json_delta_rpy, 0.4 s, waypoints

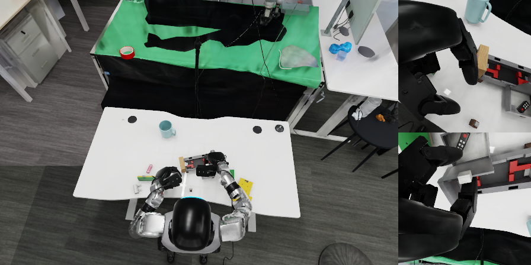R 344 -57 92, -14 28 -95, 89 46 0, 25, tips -9 69 130, -8 104 129, -48 45 63. L 257 89 107, -6 -62 -78, -100 7 3, 35, tips 5 -67 132, 5 -106 131, -40 -46 63. Camera -133 -16 1255, 51 1 -86, 5 -100 2

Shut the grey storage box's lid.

{"right": {"position": {"x": -18.0, "y": -5.3, "z": -9.0}, "rotation": {"roll": 5.8, "pitch": -11.1, "yaw": 1.7}, "grip": 0.27, "index": {"index_x": -0.2, "index_y": 0.8, "index_z": 0.2}}, "left": {"position": {"x": 0.5, "y": 0.7, "z": 0.5}, "rotation": {"roll": 0.0, "pitch": 0.1, "yaw": 0.0}, "grip": 0.40, "thumb": {"thumb_x": 0.1, "thumb_y": -0.8, "thumb_z": -0.1}, "index": {"index_x": 0.3, "index_y": 1.3, "index_z": -0.3}}}
